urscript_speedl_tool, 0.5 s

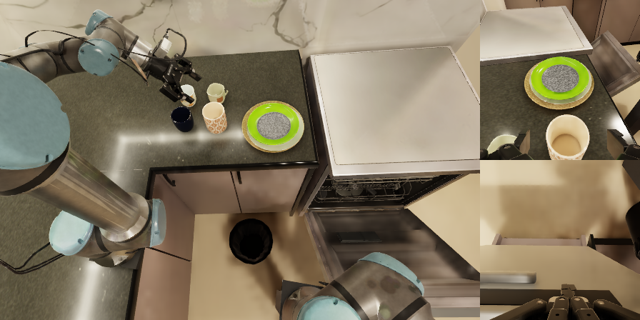R 429 1099 -109, -1 65 76, -100 0 -2, 1. L -185 617 562, 69 72 -12, -17 0 -98, 87. Camera 1662, -6 89 44, 100 7 0

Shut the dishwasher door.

speedl(in_tool([-0.059, 0.000, 0.002, 0.00, 0.00, 0.00]), a=5) # right
rq_move(255) # right
speedl(in_tool([0.000, 0.000, 0.000, 0.00, 0.00, 0.00]), a=5) # left
rq_move(0) # left
